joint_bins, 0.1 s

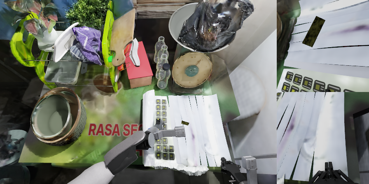R joints -71 24 32 -115 34 8 22, 196 -398 40, 72 13 -68, 9 -99 -9, 0. L joints -12 9 56 -93 37 46 -31, 381 -114 15, 49 -42 -76, -87 -19 -46, 0. Camera 143 6 892, 45 2 -89, 2 -100 -2

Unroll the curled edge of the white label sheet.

129 129 129 129 129 129 128 0 128 128 128 128 128 129 129 1
